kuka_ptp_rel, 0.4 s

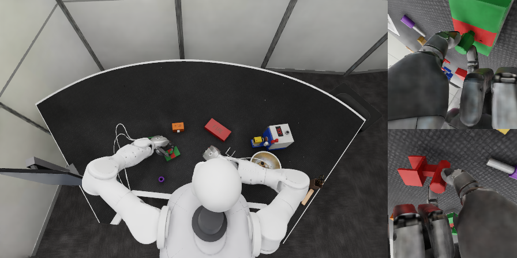R joints 69 -42 -6 112 -133 24 -26, 379 -21 70, 30 -9 -95, -77 -61 -19, 19, tips -49 -83 194, -47 -110 194, -28 -79 95, -8 -80 88, 11 -86 81. L joints 101 -58 -50 85 -73 -13 21, 395 219 55, -28 -45 -85, 94 -29 -17, 16, tips -46 87 188, -46 113 190, -26 85 90, -5 87 85, 13 92 75. Camera 33 53 1293, 40 2 -92, 6 -100 0

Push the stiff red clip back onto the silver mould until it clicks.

R: PTP_REL {A1 11.65, A2 14.31, A3 -10.77, A4 -5.71, A5 6.36, A6 -9.39, A7 4.64}
R: GRIP(1.2)
L: GRIP(0.0)
